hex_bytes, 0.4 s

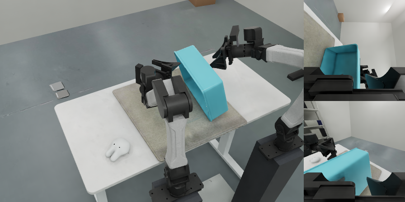R 281 744 1039, -89 31 32, 34 1 94, 74. L 115 750 974, 54 3 84, 0 -100 3, 74. Camera 960, 0 69 72, 100 0 0

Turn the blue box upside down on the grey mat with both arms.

8008008008008008000008178247E680D824815000
